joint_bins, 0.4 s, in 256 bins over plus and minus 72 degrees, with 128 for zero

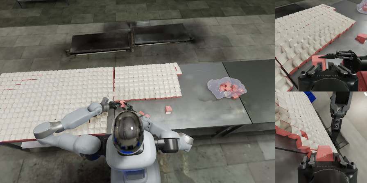R joints -58 57 -26 109 -25 -19 2, 461 71 146, 75 62 -24, 53 -36 77, 46. L joints 2 -18 58 -122 -83 30 -7, 441 86 199, 44 -58 -68, -73 -68 11, 17. Camera -186 -28 1428, 52 -4 -85, -7 -100 0

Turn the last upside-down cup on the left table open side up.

147 121 104 128 59 120 108 110 128 128 128 128 128 128 128 39
